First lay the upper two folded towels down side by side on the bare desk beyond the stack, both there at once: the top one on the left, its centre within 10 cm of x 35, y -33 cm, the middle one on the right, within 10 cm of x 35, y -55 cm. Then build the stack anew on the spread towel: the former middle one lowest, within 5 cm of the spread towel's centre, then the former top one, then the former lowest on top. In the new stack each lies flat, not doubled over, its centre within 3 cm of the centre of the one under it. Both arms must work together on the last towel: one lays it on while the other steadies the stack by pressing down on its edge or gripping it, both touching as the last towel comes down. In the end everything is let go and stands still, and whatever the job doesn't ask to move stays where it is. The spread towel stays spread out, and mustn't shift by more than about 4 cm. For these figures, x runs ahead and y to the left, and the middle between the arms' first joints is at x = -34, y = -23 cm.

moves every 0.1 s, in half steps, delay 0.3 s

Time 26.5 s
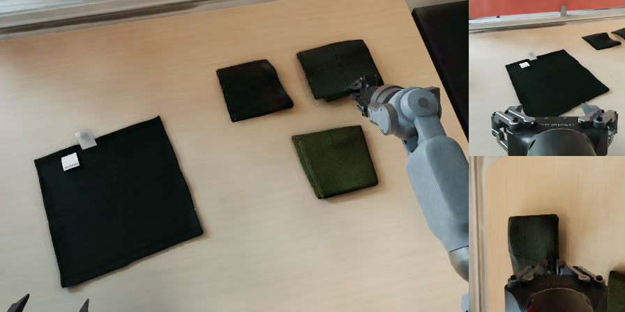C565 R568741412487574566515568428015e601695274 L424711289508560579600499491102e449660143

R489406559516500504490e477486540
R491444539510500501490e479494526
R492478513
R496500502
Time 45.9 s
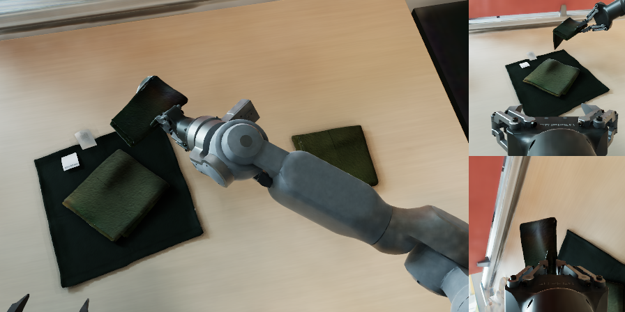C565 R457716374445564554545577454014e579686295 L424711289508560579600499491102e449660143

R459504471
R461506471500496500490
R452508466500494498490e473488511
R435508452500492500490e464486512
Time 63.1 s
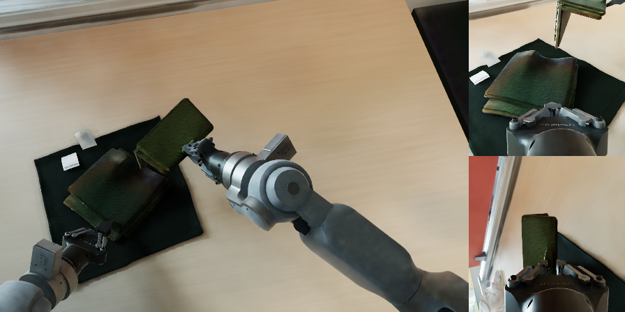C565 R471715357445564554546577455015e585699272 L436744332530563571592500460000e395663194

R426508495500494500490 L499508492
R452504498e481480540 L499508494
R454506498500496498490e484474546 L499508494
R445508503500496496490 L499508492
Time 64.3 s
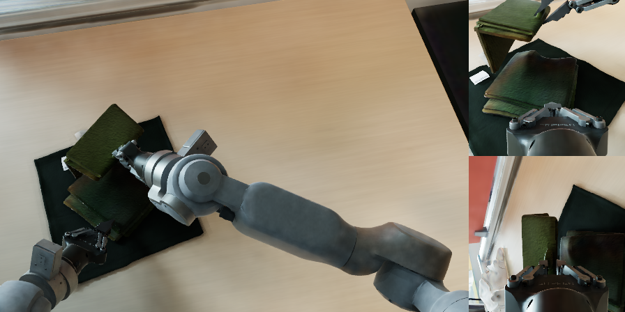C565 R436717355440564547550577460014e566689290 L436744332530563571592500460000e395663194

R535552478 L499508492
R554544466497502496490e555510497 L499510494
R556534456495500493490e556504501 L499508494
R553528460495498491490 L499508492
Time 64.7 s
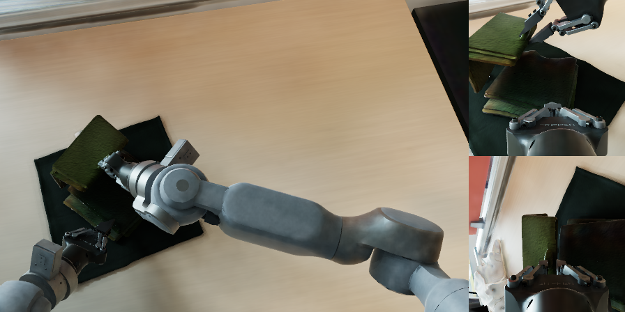C565 R431724352439564546552577462014e565685295 L436744332530563571592500460000e395663194

R551534464493500491490 L499508492
R542544469491500489490 L499508494
R531546476491500489490 L499508494
R522544483491500489490 L499508492
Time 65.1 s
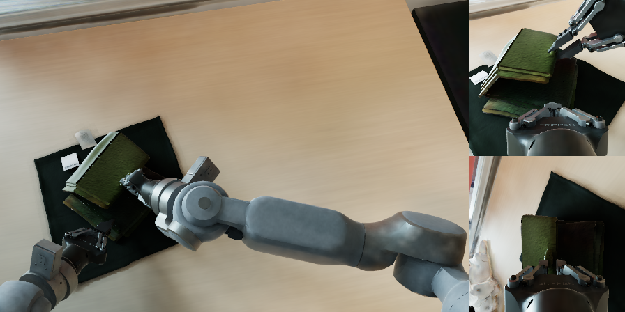C565 R442731345442569544555573459014e574686294 L436744332530563571592500460000e395663194

R520546486491502489490 L499508492
R513530493495502493490 L499508494
R504512497 L499508494
R502502496498500500514 L499508492
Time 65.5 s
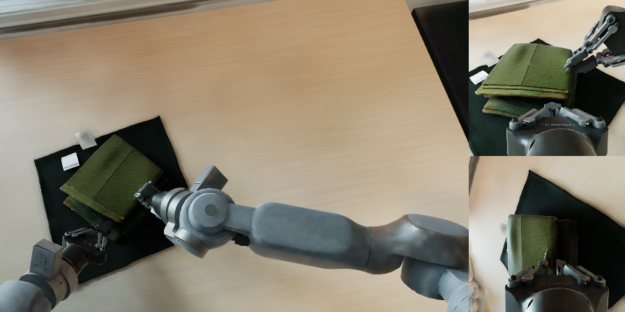C565 R447739341447575540560566455014e576687294 L436744332530563571592500460000e395663194

R504496497498500500510 L499508492
R504488497500500500520 L499508494
R506484501500502500513 L499508494
R513462495500502500509e514484518 L499508492
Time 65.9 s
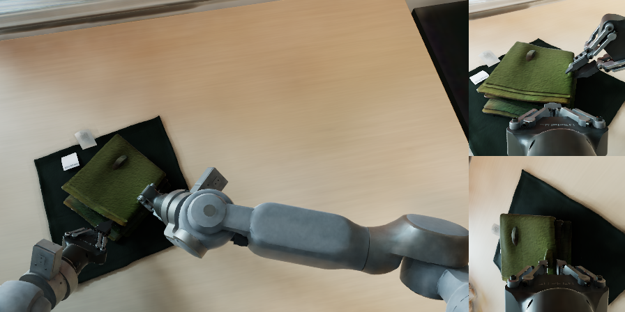C565 R448741340449577539562564454019e576687294 L436744332530563571592500460000e395663194

R519442492e520482520 L499508492
R513456495 L499508494
R504484500 L499508494
R504504502 L499508492
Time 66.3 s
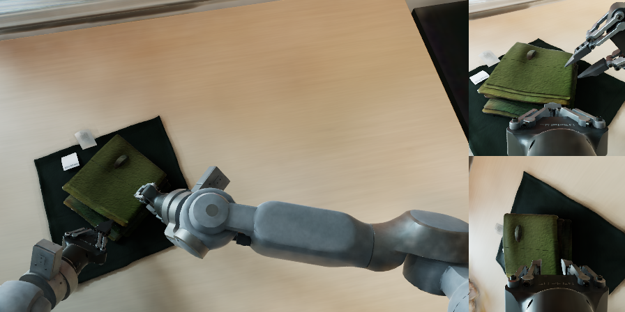C565 R450735338449577538561564454034e577686295 L436744332530563571592500460000e395663194

R504504502 L499508492
R504504502 L499508494
R504504502 L499508494
R504504502 L499508492
R504502502 L499508492
L499508494
L499508494
L499508492
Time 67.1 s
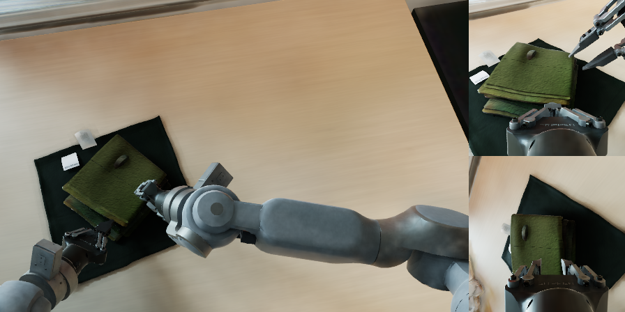C565 R450731338449577539561564454035e579684296 L436744332530563571592500460000e395663194

L499508492
R506492497 L499502494
R515484496502500502500 L499494494
R521470494505502507500 L499488494
R527464493507502509500 L500482496
R534456486507502509500 L491468489500500500514
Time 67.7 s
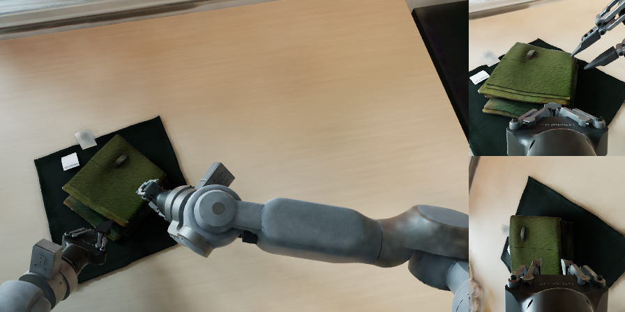C565 R452731338449577539561564454035e580684296 L436743331530564571592500461000e395662194

R540450487507502511500 L480456481500500500507
R536452486507502511500e544518467 L470446480502500500518
R534458488505502509500e535522462 L468440480502500500512
R526466483503500506500 L470444482500502500510
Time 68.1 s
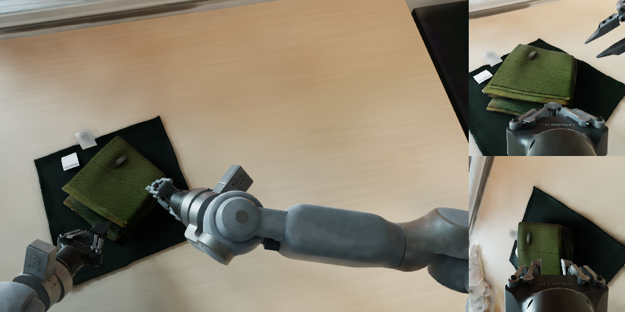C565 R458723337446572544557569456035e588685295 L434740329530565570592500461004e393657193

R515476492 L485462490
R511484493502500502500 L487470492502500500518
R511486495502502504500e505518474 L487470488502500498517
R511486495e506522468 L487466492502500498512
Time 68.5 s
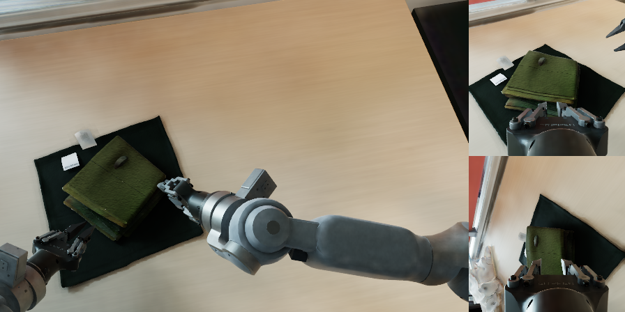C565 R464716336443568547553574457035e595687290 L427730325530565570592500461018e389646189

R505492491 L489474495
R501488494502498502500 L493480495
R503490494 L495484495
R504492497502500502500e502512480 L498484496
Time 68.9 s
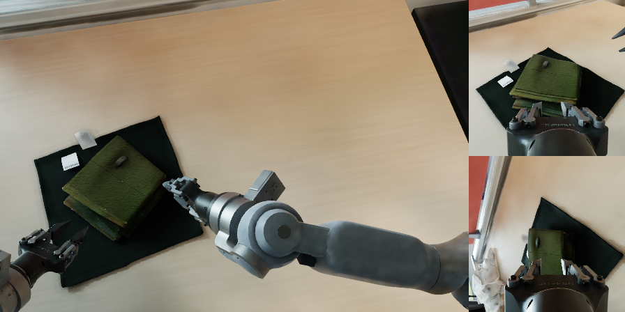C565 R467714335443566548551575457035e597689286 L423725323530565570592500461035e389643185

R502494496e499516478 L498486498
R501496492 L498486498
R501492494 L498488498
R500492496 L498488498
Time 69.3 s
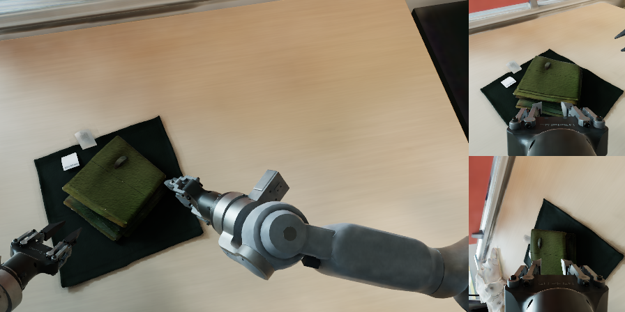C565 R468712335442565549550576458035e597690285 L421722322530565570592500461035e390643183

R500496498e499508488 L502492498e496488502
Re497508488 L504496500e496488503
R497498496 L506496501
R497498496 L506494503
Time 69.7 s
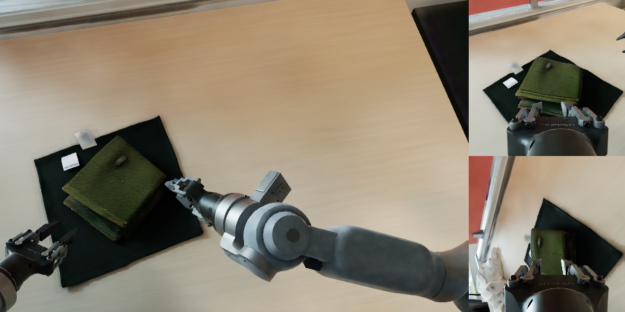C565 R468711335442565549550576458035e597691283 L420721321530565570592500461035e391642182

R497498496 L506494503
R496498498 L506496503
L504496502
L502498500
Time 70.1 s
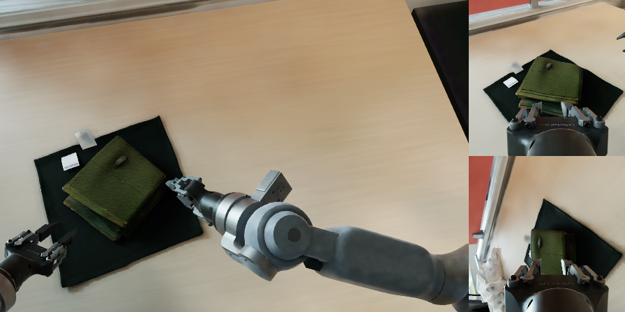C565 R469711335442565549550576458035e597692282 L420720321530565570592500461035e390641182

hold
hold
hold
hold
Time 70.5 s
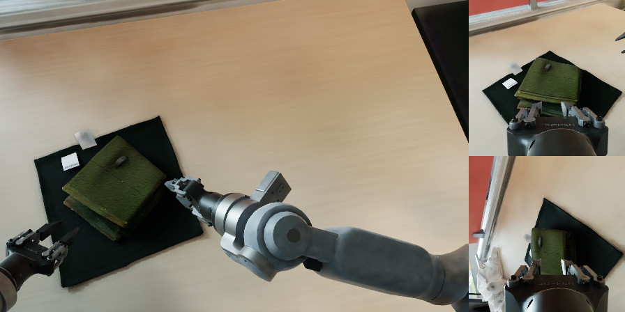C565 R468711334442565549550576458035e597692282 L421720321530564570592500461035e390641182

hold
hold
hold
hold
